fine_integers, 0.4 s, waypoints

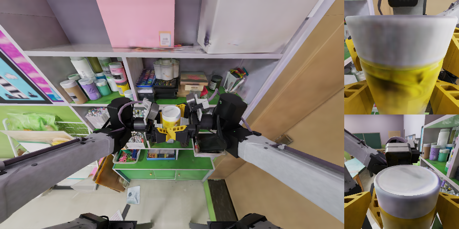R 283 5 365, 6 100 -1, 100 -6 -1, 87. L 289 9 328, 0 -100 -4, -100 0 3, 65. Camera 42 7 610, 74 0 -67, 0 -100 1
28258,534,36478,-12646,-11735,-12405,8741,28850,876,32778,12542,-12161,11720,6483

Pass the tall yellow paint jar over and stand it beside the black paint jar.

28516,562,36602,-12786,-11642,-12489,8714,28838,876,32779,12524,-12169,11704,5216
